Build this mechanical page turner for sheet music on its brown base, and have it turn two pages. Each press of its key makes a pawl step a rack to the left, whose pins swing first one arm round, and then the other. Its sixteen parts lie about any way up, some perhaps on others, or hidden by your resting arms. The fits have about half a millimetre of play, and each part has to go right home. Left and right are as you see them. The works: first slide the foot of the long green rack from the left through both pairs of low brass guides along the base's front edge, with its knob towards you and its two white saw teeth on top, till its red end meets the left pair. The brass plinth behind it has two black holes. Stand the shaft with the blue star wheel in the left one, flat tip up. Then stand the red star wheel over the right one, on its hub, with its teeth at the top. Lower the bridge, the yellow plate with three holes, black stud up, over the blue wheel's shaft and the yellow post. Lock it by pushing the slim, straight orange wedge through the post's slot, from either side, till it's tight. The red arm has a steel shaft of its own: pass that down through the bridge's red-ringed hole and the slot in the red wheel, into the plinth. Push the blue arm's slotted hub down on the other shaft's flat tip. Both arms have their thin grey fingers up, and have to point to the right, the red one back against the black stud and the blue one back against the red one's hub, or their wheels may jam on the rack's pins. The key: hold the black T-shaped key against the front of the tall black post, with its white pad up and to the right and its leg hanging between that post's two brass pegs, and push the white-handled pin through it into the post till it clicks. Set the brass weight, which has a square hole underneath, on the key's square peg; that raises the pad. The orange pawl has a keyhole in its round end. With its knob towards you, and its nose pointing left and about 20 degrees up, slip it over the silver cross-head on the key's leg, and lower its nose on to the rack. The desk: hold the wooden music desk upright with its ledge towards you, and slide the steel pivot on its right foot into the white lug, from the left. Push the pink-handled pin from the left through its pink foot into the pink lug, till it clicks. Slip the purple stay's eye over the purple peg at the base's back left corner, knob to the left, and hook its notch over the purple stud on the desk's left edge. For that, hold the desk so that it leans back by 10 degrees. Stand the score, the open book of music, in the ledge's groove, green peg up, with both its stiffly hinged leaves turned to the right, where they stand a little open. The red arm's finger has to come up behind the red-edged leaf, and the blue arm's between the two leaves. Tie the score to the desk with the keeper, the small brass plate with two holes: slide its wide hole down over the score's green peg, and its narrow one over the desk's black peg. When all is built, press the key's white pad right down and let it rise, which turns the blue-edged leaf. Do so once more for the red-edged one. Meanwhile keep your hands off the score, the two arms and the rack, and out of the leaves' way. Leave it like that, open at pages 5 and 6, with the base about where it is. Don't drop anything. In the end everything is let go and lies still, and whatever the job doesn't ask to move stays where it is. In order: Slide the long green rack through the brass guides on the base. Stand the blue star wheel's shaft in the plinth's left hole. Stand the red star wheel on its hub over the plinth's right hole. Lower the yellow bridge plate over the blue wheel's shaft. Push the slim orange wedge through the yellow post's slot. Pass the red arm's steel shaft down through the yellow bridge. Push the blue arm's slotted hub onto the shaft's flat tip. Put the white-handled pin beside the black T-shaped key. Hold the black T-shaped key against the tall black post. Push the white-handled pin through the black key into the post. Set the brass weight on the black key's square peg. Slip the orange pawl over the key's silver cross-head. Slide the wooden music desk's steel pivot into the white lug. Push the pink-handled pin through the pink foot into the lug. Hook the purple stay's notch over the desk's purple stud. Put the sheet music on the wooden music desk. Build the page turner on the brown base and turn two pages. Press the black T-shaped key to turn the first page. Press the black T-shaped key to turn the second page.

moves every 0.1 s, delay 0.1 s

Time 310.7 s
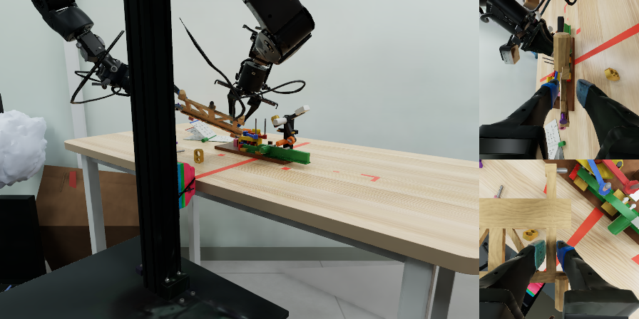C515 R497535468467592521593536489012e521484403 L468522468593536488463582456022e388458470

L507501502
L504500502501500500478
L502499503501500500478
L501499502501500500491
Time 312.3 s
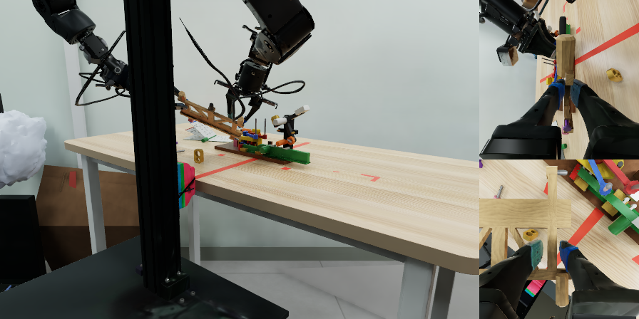C515 R497535468467592521593536489019e522483403 L470522468592537488462582457007e389459470

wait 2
R503494501
R505487503
R509480506
R511477507
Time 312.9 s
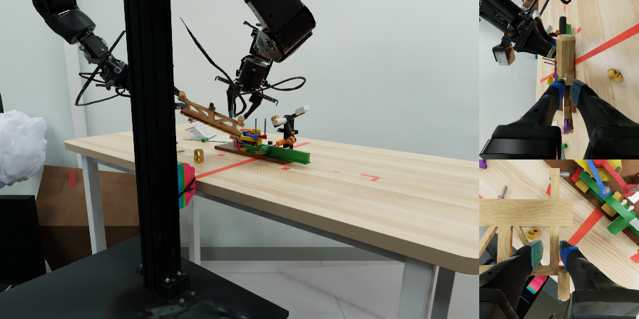C515 R498532469466592520593536490019e522482404 L470522468592536489462582457007e389459470

R512479503500501499510
R511482499500501499510e514487499
R510484494500500499505e516487494
R512486491
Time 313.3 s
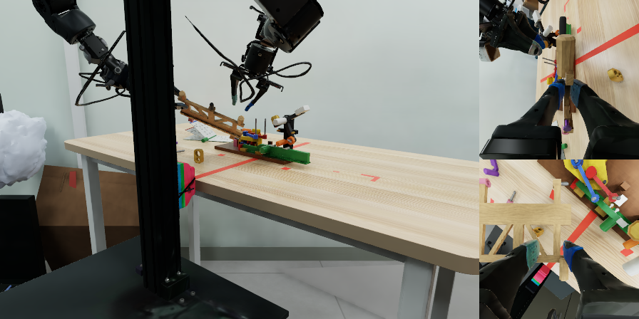C515 R502522470466592521593536490028e527478404 L470522468592536489462582457007e389459470

R512491488499501498500
R513495487499502498500
R515500487498502497500
R516505487498503496500
